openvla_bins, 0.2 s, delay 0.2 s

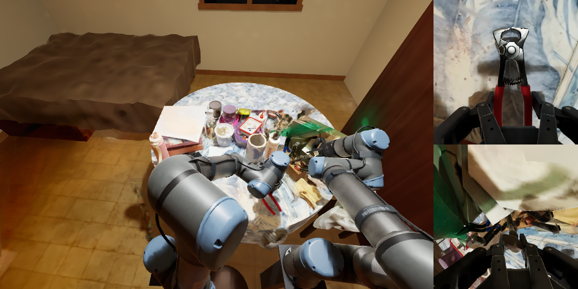R 447 52 906, -23 22 95, 6 98 -21, 26. L 244 254 951, 1 64 77, 90 -34 27, 59. Camera 937, -2 -64 -77

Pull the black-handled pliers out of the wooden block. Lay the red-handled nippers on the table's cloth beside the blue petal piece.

128 123 121 128 128 128 0 119 127 126 128 128 128 55
